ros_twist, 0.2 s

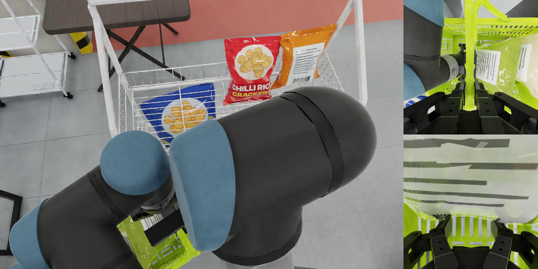R 267 81 777, -19 45 -87, 92 38 -1, 58. L 264 64 1076, 0 1 -100, -42 91 1, 11. Camera 152 1 1651, 42 -7 -91, -15 -99 1

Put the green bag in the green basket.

right_twist: {linear: {x: 0.003, y: -0.009, z: 0.006}, angular: {x: 0.00, y: 0.00, z: 0.00}}
right_gripper: {position: 0.058}
left_twist: {linear: {x: 0.000, y: 0.000, z: 0.000}, angular: {x: 0.00, y: 0.00, z: 0.00}}
left_gripper: {position: 0.000}
